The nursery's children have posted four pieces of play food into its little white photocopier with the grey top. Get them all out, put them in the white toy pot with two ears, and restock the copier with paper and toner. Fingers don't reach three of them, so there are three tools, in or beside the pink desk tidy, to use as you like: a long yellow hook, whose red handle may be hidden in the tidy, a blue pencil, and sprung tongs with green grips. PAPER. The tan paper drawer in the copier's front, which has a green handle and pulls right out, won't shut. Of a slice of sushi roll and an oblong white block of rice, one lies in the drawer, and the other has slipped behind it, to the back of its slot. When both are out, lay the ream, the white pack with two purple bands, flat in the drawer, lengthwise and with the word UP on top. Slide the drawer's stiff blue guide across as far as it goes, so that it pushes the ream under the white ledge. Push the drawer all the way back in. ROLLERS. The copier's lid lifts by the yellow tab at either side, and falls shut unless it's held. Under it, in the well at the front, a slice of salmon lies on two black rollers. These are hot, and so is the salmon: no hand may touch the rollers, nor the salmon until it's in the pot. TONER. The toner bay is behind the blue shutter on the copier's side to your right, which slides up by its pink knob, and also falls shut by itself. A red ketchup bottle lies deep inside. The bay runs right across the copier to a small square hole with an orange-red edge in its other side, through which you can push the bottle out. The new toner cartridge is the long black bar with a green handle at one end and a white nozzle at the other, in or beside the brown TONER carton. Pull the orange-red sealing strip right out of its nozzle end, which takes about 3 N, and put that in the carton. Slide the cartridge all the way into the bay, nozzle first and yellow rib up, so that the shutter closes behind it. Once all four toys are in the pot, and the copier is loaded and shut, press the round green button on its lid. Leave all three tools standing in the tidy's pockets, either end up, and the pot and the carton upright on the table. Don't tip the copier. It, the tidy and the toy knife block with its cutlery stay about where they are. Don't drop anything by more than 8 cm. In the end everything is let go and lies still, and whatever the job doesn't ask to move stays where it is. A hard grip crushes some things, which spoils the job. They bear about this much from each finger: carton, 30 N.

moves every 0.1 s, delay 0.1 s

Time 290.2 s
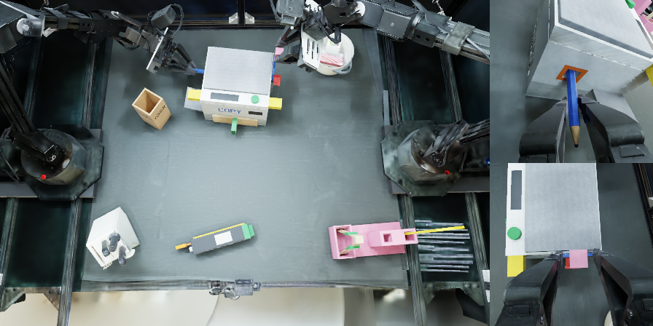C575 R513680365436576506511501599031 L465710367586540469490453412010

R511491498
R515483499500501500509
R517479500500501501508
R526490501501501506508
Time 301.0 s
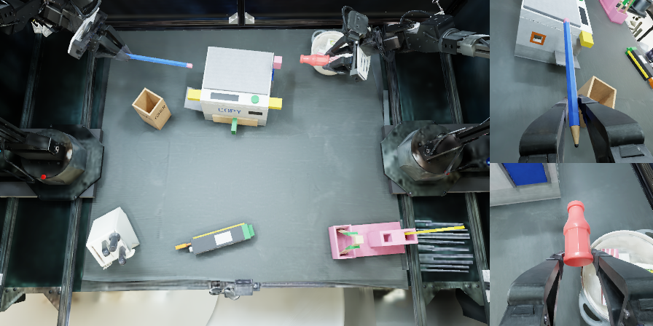C575 R549705377426566511519505598027 L428687364585542469489456411010

R530487530501503491490 L514477475509506503491
R530486531501503490490 L521480472511507503491
R530487530500503491490 L525482471512508504491
R518490521501502494490 L526483472513508504491
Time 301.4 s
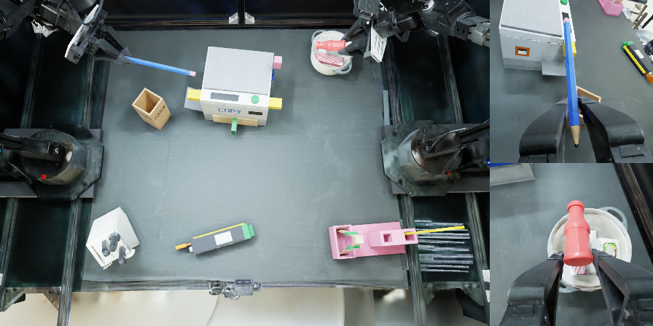C575 R559702386435575513523504597027 L433679356581549468484466407010

R508494513 L526484472513508504491
R500497507 L526485472513508504491
R499498506 L527484472513508504491
R498497505 L528483474514507503491
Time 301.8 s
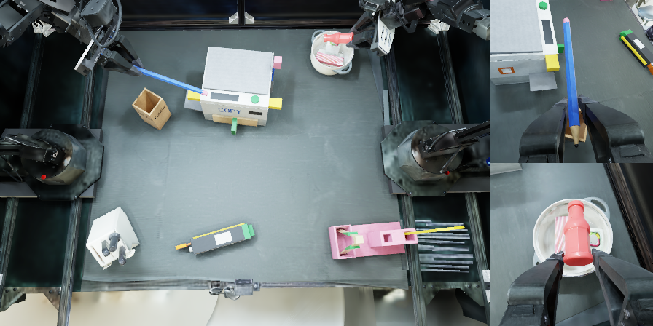C575 R563701389438577514524502597027 L441674345575558468477478405010

R497497505 L529481476514507502491
R498499504 L529480476515508502491
R499499503 L530479476515508502491
L530478476515508502491
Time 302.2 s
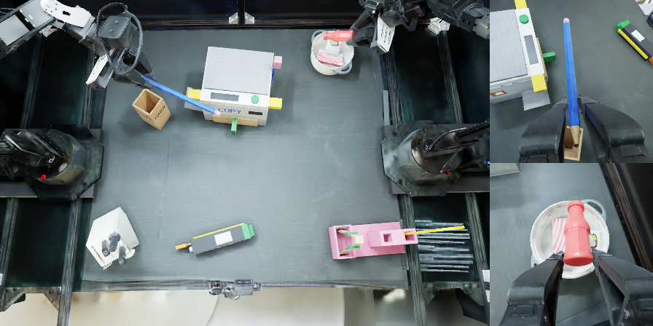C575 R563700390438577514524502597027 L450670335568567470468490406010

L530478475514507502491
L531477476515507502491
L531476476515508501491
L532477475515508501491
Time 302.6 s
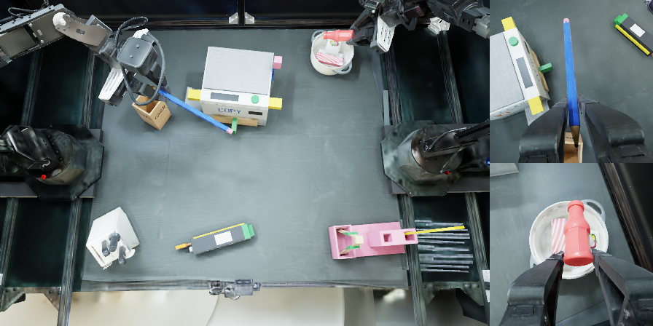C575 R563700391438577515525502597027 L459664326561575475459503409010

L532477475514508501491
L532477475514508501491
L533476475514507500491
L533476474514507500491
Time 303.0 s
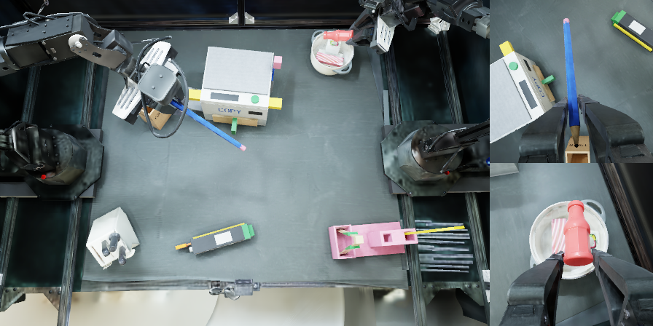C575 R563700391438577514525502597027 L468659317554582481449514415010

L532476473514508500491
L532475472514508501491
L532474472514508500491
L531474472513508500491
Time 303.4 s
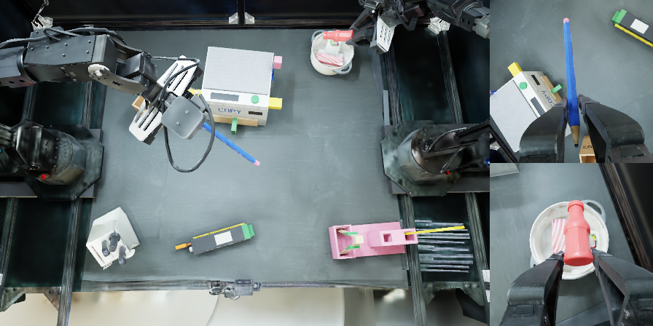C575 R563700391438577514525502597027 L478654308548587490440524424010

L532477472513508500491
L533478471513507500491
L530480474511506499491
L531490475510506499491
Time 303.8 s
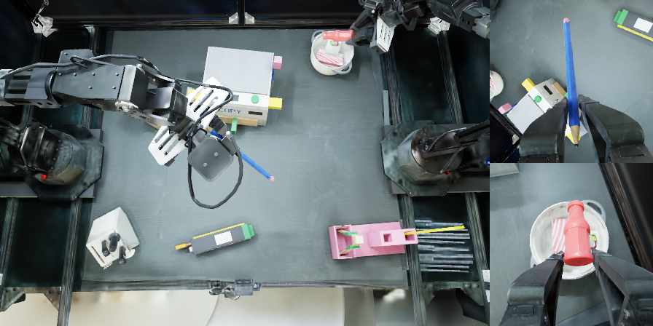C575 R563700391438577514525502597027 L487649299543590498431531435010

L533499478510506499491
L525498484507504498491
L522507490504502496491
L522515494503502496491
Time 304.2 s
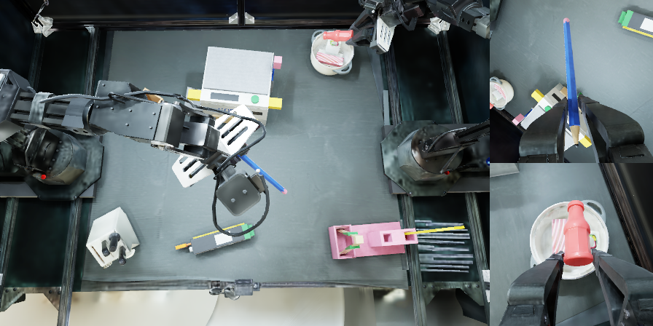C575 R563700391438577514525502597027 L496652293539592505426535443010

L523521494503502496491
L515513495502501497491
L512510496501501497491
L512510496501501496491
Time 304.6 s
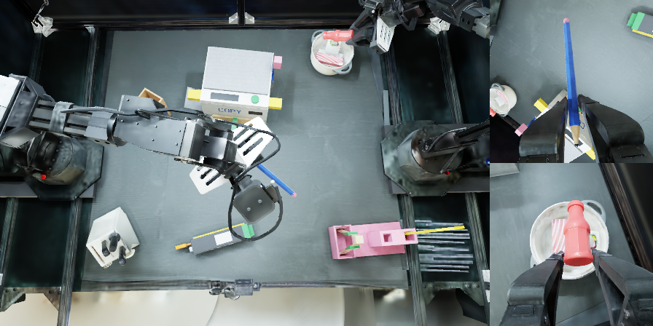C575 R563700391438577514525502597027 L501660292540592507425537445010

L512512497501500497491
L511509497500500497491
L509506497500500497491
L509503497500500496491
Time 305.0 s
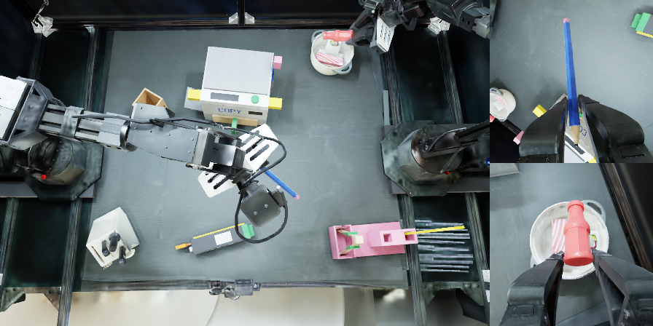C575 R563700391438577514525502597027 L504666292539592508424537446010

L508501498500500496491
L507499498500500497491
L506500498
L506497498500500496491
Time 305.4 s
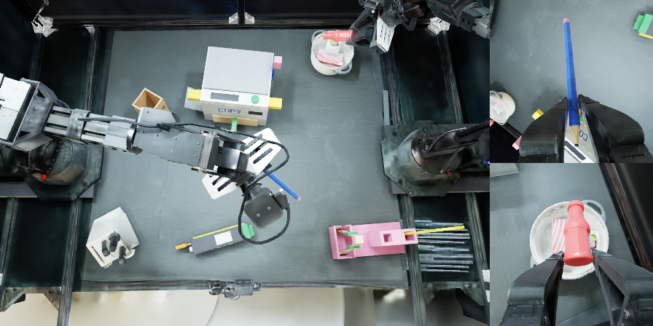C575 R563700391438577514525502597027 L505669291539592508424537446010

L507497498500500496491
L507498498500499496491
L505497499500499497491
L504494499500499497491
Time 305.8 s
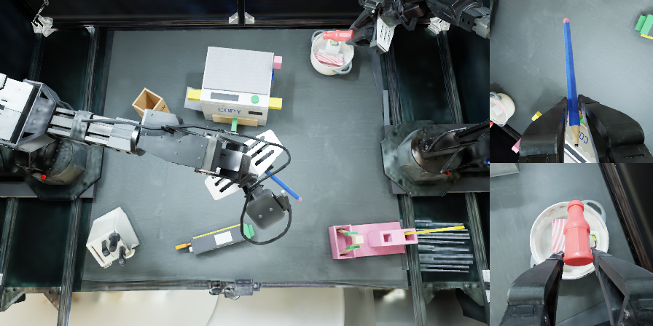C575 R563700391438577514525502597027 L506670291539592508424537447010

L504493499500500497491
L504492499500500496491
L504491499500500496491
L503493498500500497491
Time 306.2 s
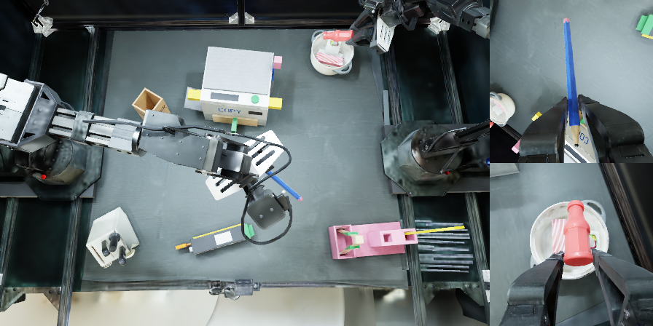C575 R563700391438577514525502597027 L507671291540591508424538447010

L502493498
L501494498
L501494498
L501494499
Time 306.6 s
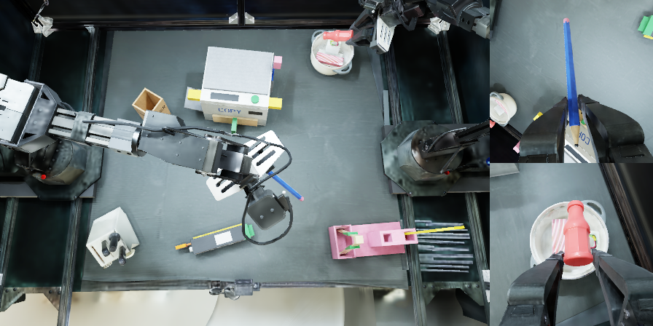C575 R563700391438577514525502597027 L507670291540591509425539447010

L500496500
L501496500
L500496500
L500496500
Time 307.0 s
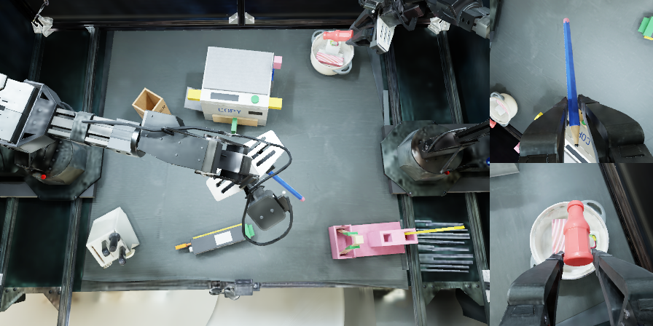C575 R563700391438577514525502597027 L507670291541591508425539447010

L500498500
hold
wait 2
R500504501
R500509501
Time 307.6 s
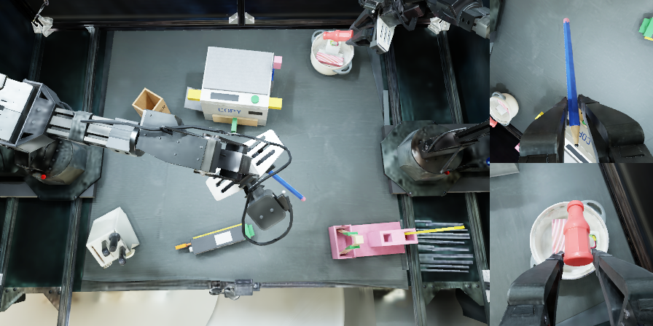C575 R563700391438577514525502597027 L507669291542591508425539447010

R501513500
R501515498
R501516496
R501517496
